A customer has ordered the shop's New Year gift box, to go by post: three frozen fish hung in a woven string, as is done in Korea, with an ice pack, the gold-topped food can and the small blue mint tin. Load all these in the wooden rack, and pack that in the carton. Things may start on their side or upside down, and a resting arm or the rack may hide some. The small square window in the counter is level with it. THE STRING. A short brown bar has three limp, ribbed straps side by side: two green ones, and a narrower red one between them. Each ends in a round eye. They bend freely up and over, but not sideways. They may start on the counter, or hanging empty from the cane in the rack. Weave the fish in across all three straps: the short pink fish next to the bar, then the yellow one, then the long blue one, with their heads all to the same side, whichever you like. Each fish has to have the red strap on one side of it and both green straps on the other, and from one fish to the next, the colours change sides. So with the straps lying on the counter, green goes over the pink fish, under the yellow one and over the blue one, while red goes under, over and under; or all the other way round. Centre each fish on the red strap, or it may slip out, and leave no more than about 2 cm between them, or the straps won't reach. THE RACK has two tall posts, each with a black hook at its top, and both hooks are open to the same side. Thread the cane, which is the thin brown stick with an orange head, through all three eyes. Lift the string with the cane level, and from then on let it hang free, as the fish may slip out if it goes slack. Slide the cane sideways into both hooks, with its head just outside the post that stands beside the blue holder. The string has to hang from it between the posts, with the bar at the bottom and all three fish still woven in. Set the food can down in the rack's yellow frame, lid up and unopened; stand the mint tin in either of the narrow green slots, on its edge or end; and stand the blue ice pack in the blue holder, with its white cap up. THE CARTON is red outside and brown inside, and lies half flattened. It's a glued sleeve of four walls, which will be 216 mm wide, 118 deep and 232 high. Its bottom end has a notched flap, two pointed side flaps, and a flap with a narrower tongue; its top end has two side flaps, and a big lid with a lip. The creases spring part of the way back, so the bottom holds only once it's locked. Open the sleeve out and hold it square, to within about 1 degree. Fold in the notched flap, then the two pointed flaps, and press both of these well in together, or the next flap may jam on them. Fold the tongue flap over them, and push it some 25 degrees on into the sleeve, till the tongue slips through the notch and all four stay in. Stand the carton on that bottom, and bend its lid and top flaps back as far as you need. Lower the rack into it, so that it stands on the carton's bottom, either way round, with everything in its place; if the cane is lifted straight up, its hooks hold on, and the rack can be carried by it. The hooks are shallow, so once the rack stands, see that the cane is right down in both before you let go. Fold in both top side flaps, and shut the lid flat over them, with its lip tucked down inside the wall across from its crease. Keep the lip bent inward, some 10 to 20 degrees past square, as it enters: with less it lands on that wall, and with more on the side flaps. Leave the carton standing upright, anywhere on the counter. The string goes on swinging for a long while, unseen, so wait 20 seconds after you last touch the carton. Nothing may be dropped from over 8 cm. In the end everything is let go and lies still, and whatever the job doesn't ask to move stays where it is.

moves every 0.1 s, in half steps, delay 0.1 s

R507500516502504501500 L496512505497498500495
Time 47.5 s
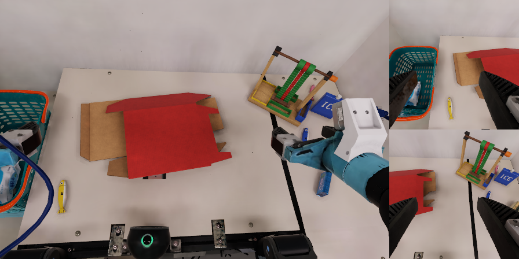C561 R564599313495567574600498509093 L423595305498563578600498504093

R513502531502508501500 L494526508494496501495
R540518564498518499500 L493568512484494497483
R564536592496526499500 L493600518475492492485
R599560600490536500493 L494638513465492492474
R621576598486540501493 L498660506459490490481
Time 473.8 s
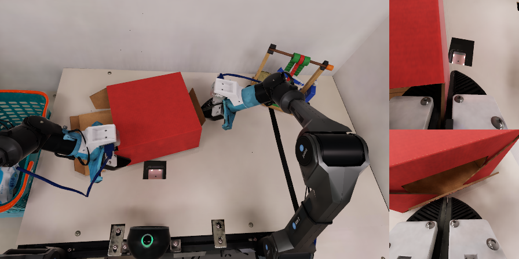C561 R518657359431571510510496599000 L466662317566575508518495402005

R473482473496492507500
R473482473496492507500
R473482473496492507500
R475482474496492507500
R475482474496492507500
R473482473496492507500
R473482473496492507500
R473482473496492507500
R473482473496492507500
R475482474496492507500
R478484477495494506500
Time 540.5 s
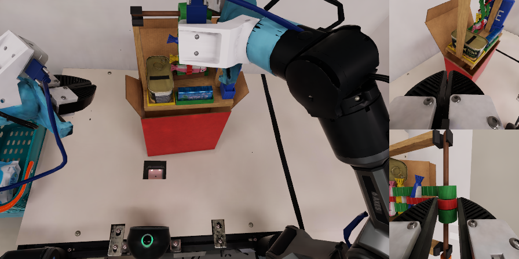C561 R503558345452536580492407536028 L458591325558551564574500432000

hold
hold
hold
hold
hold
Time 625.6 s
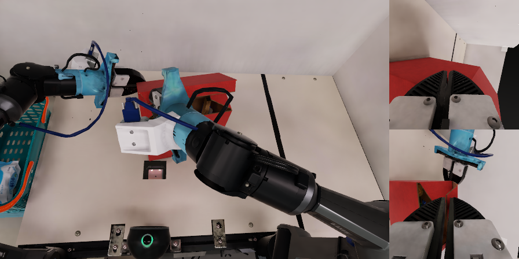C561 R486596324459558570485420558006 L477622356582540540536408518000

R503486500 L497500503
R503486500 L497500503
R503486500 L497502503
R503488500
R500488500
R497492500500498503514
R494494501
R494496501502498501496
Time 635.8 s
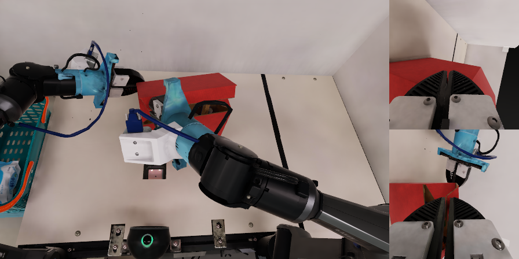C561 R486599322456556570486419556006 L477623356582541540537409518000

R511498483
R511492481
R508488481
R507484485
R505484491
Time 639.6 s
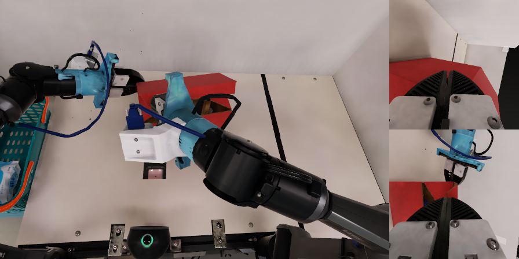C561 R487594321456557569485419557000 L477623356582541540537409518000

R498502506
R495504506
R494506508
R494506508
R492508506
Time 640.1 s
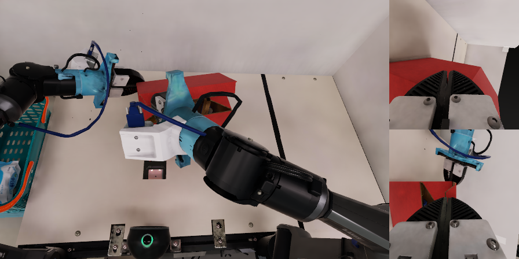C561 R488594321457558569485420558000 L477623356582541540537409518000

R491506505
R489508507
R492508506
R492508506
R492508504
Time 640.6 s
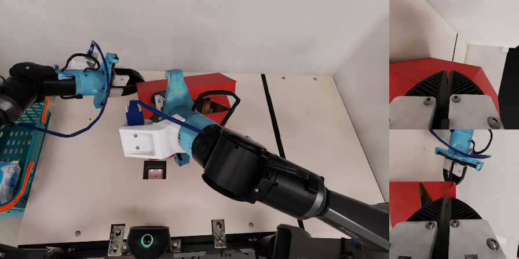C561 R487594322457557569486419558000 L477623356582541540537409518000

R493508502
R493508502
R493508502
R493508502
R493508502
R493508502
R496506502
R499506502
R500504500
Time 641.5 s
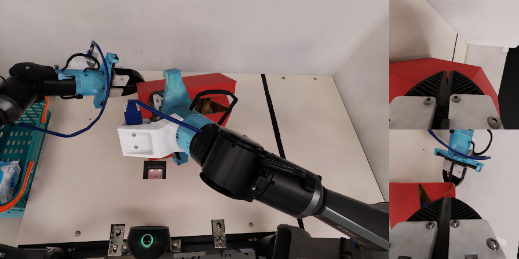C561 R486595322456557569486419557000 L477623356582541540537409518000

R500504500
R500504500
R500506500
R500506500
R500504500
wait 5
R500504500
R499504502
R497504503
R497504503
R496506505
R496506505
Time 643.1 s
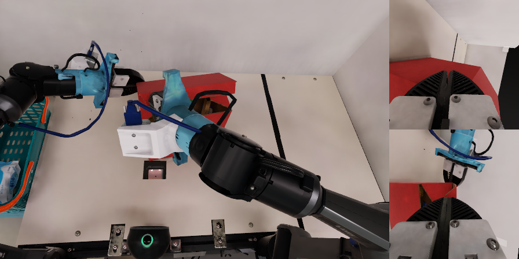C561 R486595323456557569485419557000 L477623356582541540537409518000

R498508506
R499508504
R497508503
R500510503
R500508503
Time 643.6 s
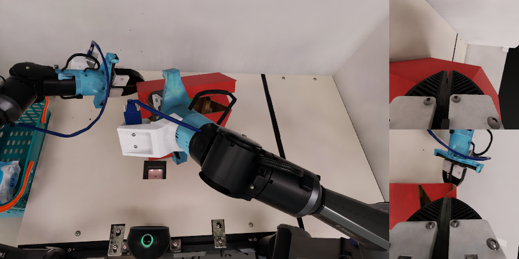C561 R486595323456557569485419557000 L477623356582541540537409518000

R500508503
R500508503
R500508503
R500508503
R500508503
R500508503
R500508503
R500508503
R500508503
R502506501
R502506501
R502506501
R502506501
R502506501
R502506501
R502504501
R502504501
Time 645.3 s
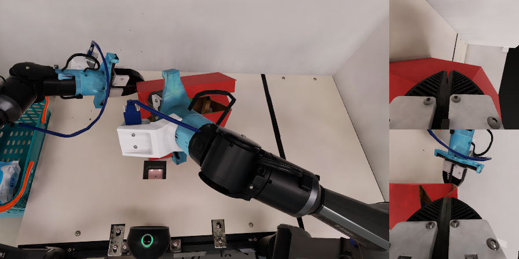C561 R486595323455557569486419557000 L477623356582541540537409518000

hold
hold
hold
hold
hold
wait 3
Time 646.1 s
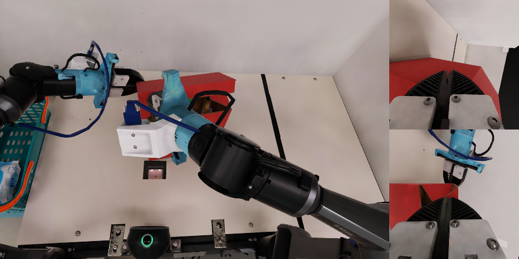C561 R486596323456557569485419557000 L477623356582541540537409518000

hold
R502500501
R500500503 L501500498
R497502503 L500500497
R497502503
R498502506
R498502506
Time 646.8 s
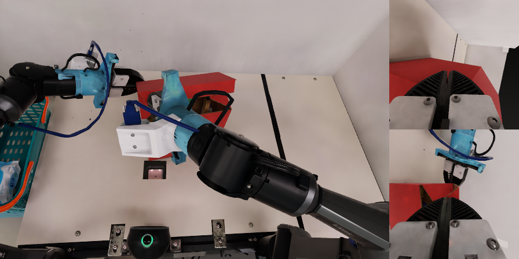C561 R486596323456557569485419557000 L477623356581541541537409518000

R498504506 L501500496
R498504506 L502500494
R496504505 L504500495
R497504503 L504500495
R497504503 L504500495
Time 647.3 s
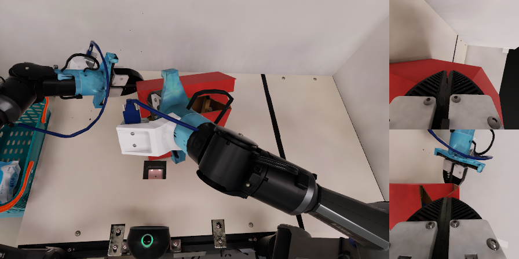C561 R485596324456557569486419557000 L476623356581541542537409518000

R497504503 L504498495
L504498495
L505500494
L505500494
L505500494
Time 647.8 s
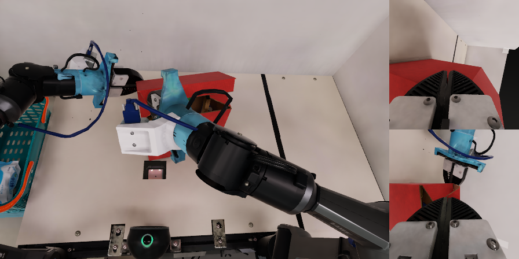C561 R485597324456557569486419557000 L476623356581542542537409518000

L505498494
L505498494
L505500494
L505498494
L505498494
L505498494
L505500494
L505500494
L505498494
L505498494
L505498494
L505500494
L505500494
R500500500 L505500494
R499502502 L505500494
R499504502 L505500494
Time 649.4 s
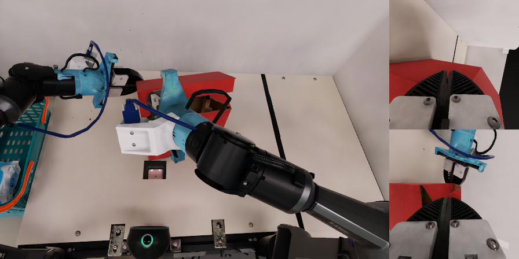C561 R485597324456557569485419557000 L476623356581542542537409518000

R499504502 L504500495
R499504502 L504498495
R499502502 L504498498
R499502502
R499502502
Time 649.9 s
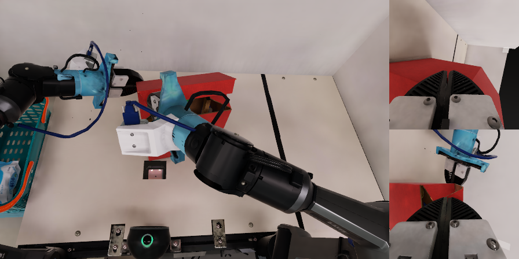C561 R485599324456558569484420558000 L476623356581541541537409518000

hold
R499500502
R499500502
R499500502
R499502502
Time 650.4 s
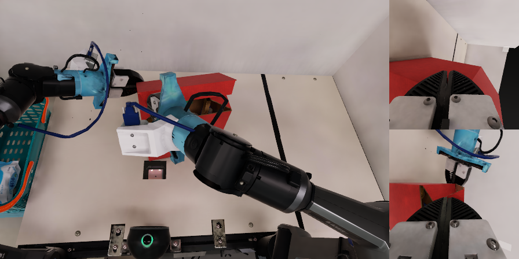C561 R485600325456558569484420558000 L477623355582541541537409518000

hold
R500502500
R500502500
R500504497
R500504497
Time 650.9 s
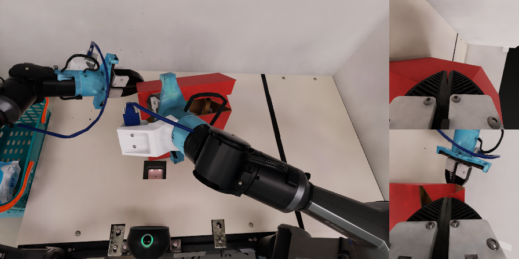C561 R485600325456558569485420557000 L477623355582541540537409518000

R500506497
R501506496
R501506496
R501506496
R501506496
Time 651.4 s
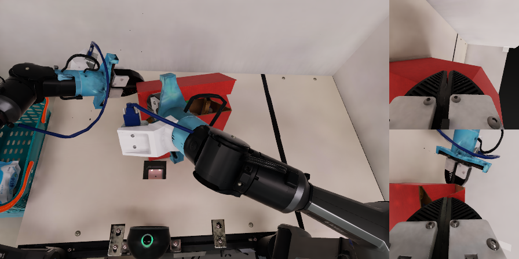C561 R485600325456557570485419557000 L477623356581541541537409518000

R501506496
R501506496
R501506496
R501506496
R501506496
R501506496
R501506496
R501506496
R501506496
R501506496
R501506496
R501506496
R501508496
R501508496
R502510494
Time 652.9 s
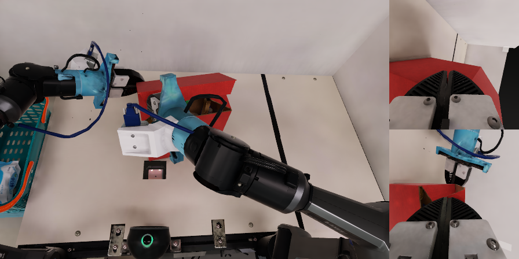C561 R485601325456556570485419557000 L477623356581541541537409518000

R501512493
R501512493
R501510493
R501506493
R501504493
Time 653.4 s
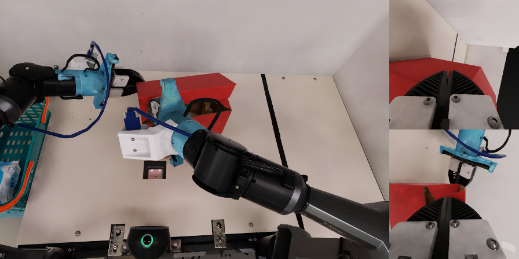C561 R485603324456558569485420558000 L477623356581541541537409518000

R501502496
R501500496
R500496497
R500496497
R500494497503500503500
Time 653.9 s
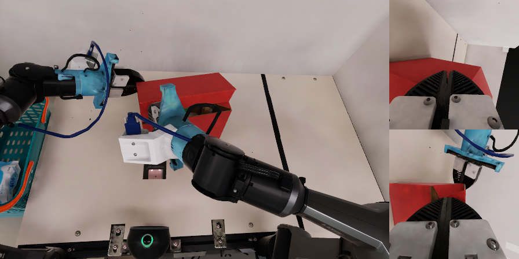C561 R485606323457559568485421559000 L477623356581541541537409518000

R500494497
R500492497
R500492497
R500490497
R500490497503500503500
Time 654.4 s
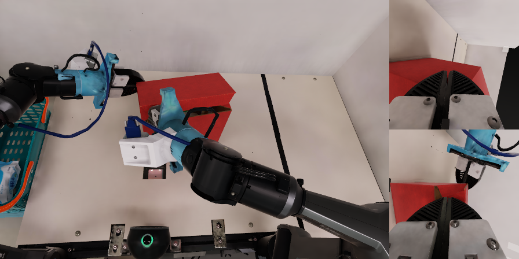C561 R485608323458560568484421559000 L477623356581541541537409518000

R500488500
R501488498
R501490498
R501490498
R500486500
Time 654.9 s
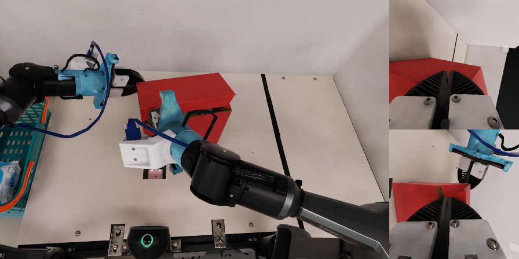C561 R485609322458560568484421560000 L477623356581541541537409518000

R500482500
R500480500
R502480501
R502480501
R502480501
R500480500
R502480501
R502480501
R500480500
R500480500
R502480501
R502480501
R500482500502500504500
R500482500
R500484500500500503500
R501486498
R501486498497500503500
R501488498
R501488498496500502500
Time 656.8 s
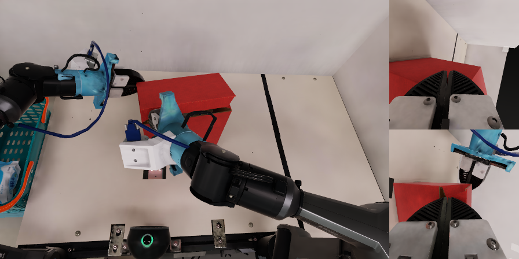C561 R485610322458560568484422560000 L477623356582541541537409518000

R500488500
R502488501496500502500
R500490500
R500492500
R500492500497500500500
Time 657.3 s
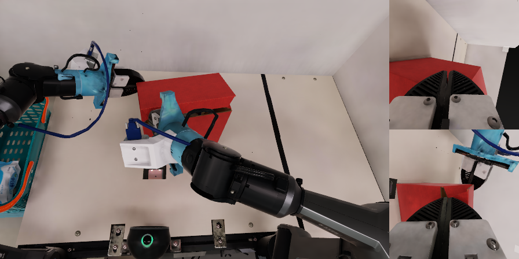C561 R485611322458562566484423562000 L477623356582541541537409518000

R502492501
R502492501
R500492503
R500490503
R500490503
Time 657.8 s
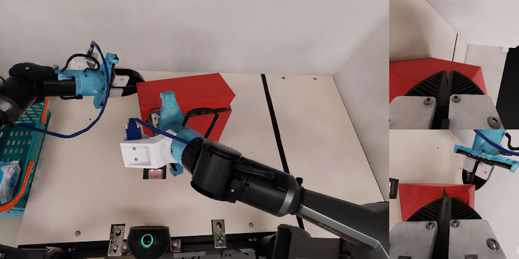C561 R485611322458563565484424563000 L477623356582541541537409518000

R500490503
R500490503
R500490503
R500490503
R500490503
R500490503
R500490503
R500490503
R500490503
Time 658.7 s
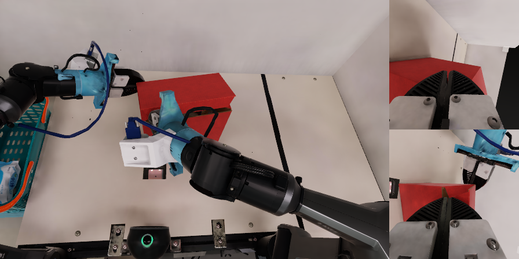C561 R485611322458564564484425564000 L477623356582541541537409518000

R500490503
R500490503
R500492503
R500494503
R502494501
R500494503
R500494503
R502496501
R502496501
R502496501
R500496503
R502496501
R502496501
R502496501
R502496501500500500500 L497502503
R502494501 L495502506
R500494503 L491502511500504500500
R502494501 L487502513500504503500
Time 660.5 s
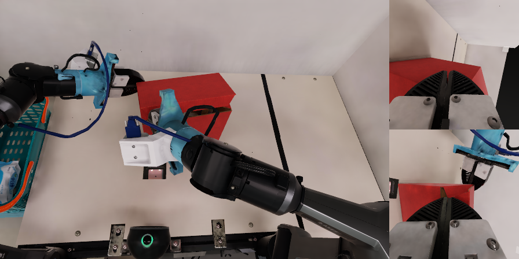C561 R485610322458564564484425564000 L477623356582541540537409518000

R502496501 L482490516511510512500
L475478518523512519500
R503498500 L477462515540518530500
R501498498 L480454509552524538500
R501498498 L486444504565528544500
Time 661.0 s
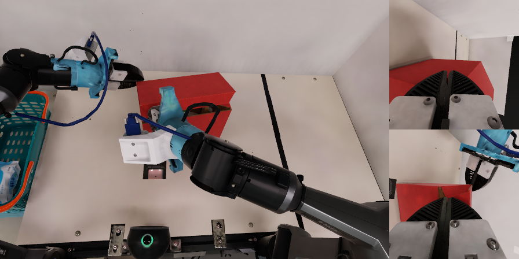C561 R485609323457563565484424563000 L476618357582545536548412501000

R501498498 L492432501573532547500
L500426487577534548500
L506426477578534547500
L512438458577534545500
R503502497 L516448446577532545500
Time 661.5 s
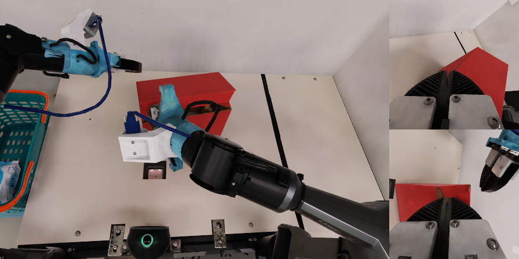C561 R485608323458563565484424563000 L476606354577551538564443449000

L517462444566528539500
L514476455558522533500
L508492465543514523500
L506504468534508518500
L501510480522504511500
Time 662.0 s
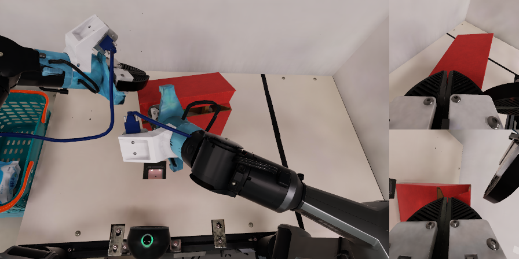C561 R485608323458563565484425564000 L482600340574553541556483419000

L499512489516500506500
L494514501510496503500
L495514506507494501500
L494512511504494498500
L495516509504494498500
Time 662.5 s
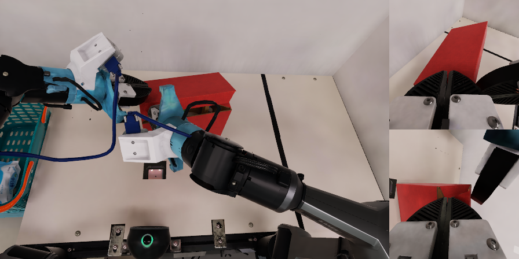C561 R485608323458564564484425564000 L483603336574553542554492416000

L495520506
L493522505
L493520505
L495518506
L495518506
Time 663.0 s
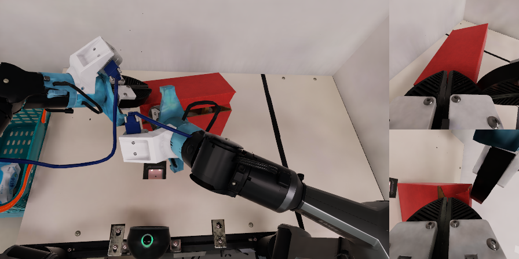C561 R485609322458564564484425564000 L483604336574550544554493416000

L495518506
L495518506
L495518506
L493516505
L496510505
L496508505
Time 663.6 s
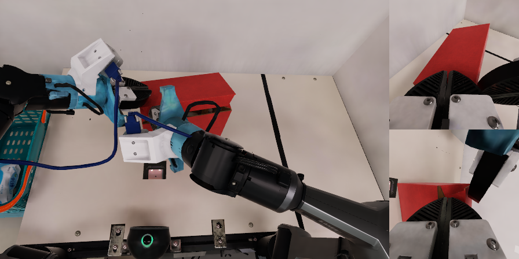C561 R485609322458564564484425564000 L483605336574551544555493417000

L497506503
L497506503
L496506502
L496506502
L496506502
L497506503
L497506503
L496506502
L496506502
L496506502
L497506500
L499506502
L499506502
R497500500 L497506500
R497502500 L497506500
L497508500
R497504500 L498508499
R497506500 L498508499
R499506502 L498508499
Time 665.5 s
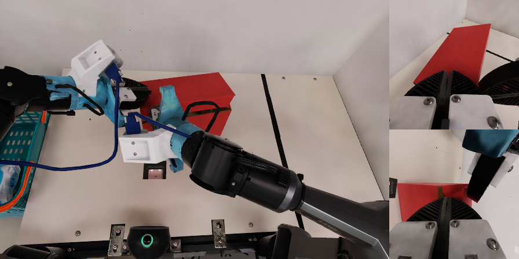C561 R485609323458564564483425564000 L482606336573551545556493417000

R499506502 L498506499
R499506502 L500506497
R499504502 L500506497
R499504502 L500506497
R499504502 L500504497
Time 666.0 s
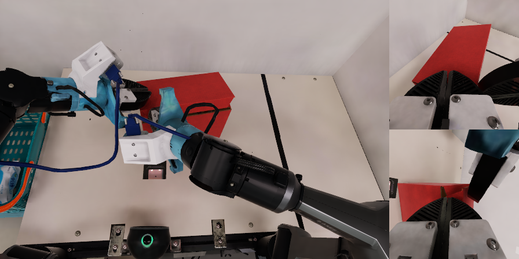C561 R485610322458564564483425564000 L482607336573551545556493417000

R499504502 L500504497
R499504502 L501504496
R499504502 L501504496
R499504502 L501504496
L501502496
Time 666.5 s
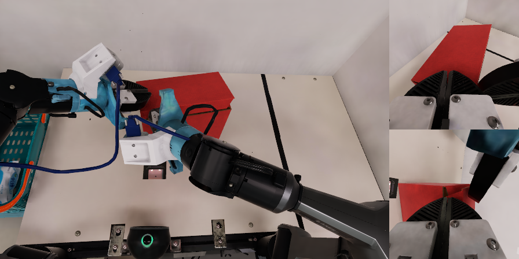C561 R485611322458564564483425564000 L482608336573551545556493417000

L501502496
L501502496
L501500496
L501500496
L501502496
L501502496
L501502496
L501500496
L501500496
L501500496
L501500496
L501502496
hold
L501500496
R500500503
R500502503 L501500496
R499502504 L501500496
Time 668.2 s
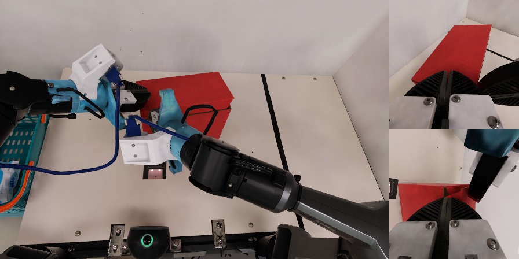C561 R485611323458564564484425564000 L482608336573551546556494418000

R499504504 L501500496
R499504504 L502502494
R499504504 L502502494
R500504503 L502500494
R502504504 L502500494
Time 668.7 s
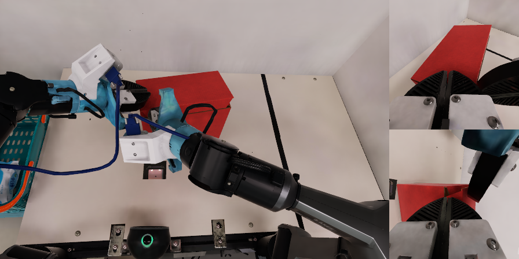C561 R485611323458564564484425564000 L482608336572551547557494418000

R502504501 L504500493
L504500493
R503504500 L504500493
R503504500 L504500493
R502504501 L504502493
R502504501 L504500493
R503504500 L504500495
R503504500 L504502495
R503504500 L504502495
R503504500 L504502495
R503504500 L504502495
R503504500 L504502495
R503504500 L504500495
R503504500 L504500495
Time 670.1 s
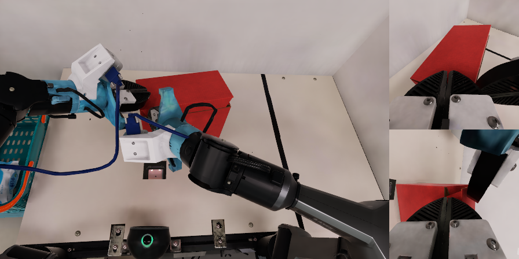C561 R485611324458563565484425564000 L482608336572551547557494418000

L504500495
L504500495
L504502495
L504502495
L504502495
L503502497
L503502497
L503504497
L503504497
L503506497
L501508496
L502510494
L502510494
L503512497
L503512497
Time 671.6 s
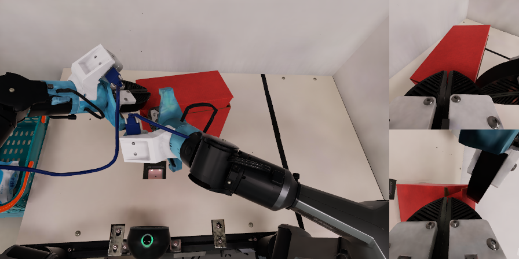C561 R485611324457564564484425564000 L482608336573551547557495418000

R503502500 L503514497
R503502497 L503516497
R503502497 L503518497
R504502495 L503518497
R503502497 L503518497
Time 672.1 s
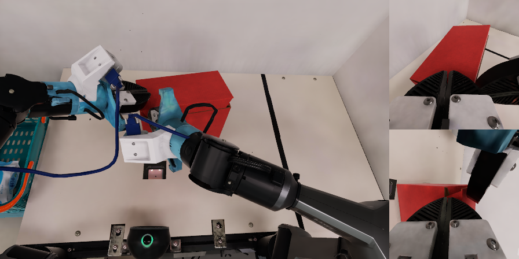C561 R485611323457564564484425564000 L482608336573550547557495418000

R503502497 L503518497
R503502497 L503520497
L503520497494502501500
L503520497
L501518498
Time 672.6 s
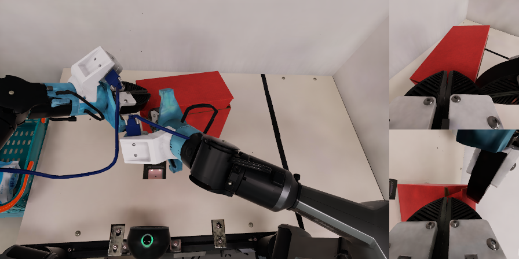C561 R485612323457564564484425564000 L482608335573550547556495418000

L501518498
L501518498
L501518498
L501518498
L500518500
L500518500
L500518500
L500518500
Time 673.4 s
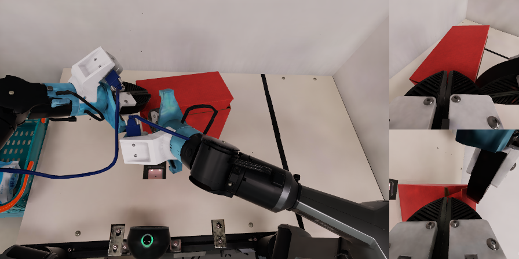C561 R485612323457564564484425564000 L482608335573550547556495417000

L500518500
L500516500
L500516500
L500516500
L500516500
L500516500
L500516500
L500516500
L500516500
L500516500
L500516500
L500516500
R502500501 L500516500
R500498503 L500518500
R501498506 L500518500
R501498506 L501520498
R501498506 L501520498
